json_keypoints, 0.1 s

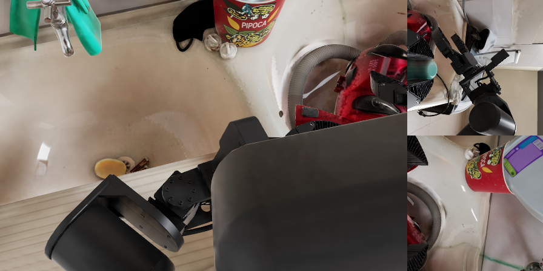R 372 -333 140, 79 22 -57, 26 -96 -1, 105. L 216 -148 234, 15 -97 -20, -99 -16 3, 29. Camera 55 86 751, 39 -10 -91, -25 -97 0
{"right": {"points": [277.5, -360.1, 209.0, 355.5, -273.0, 140.8, 388.6, -393.7, 139.5]}, "left": {"points": [198.3, -31.2, 257.6, 192.4, -151.4, 235.0, 240.4, -143.6, 233.3]}}

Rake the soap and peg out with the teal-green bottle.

{"left": {"points": [196.3, -32.8, 256.4, 204.7, -150.7, 233.6, 224.4, -147.5, 233.0]}}
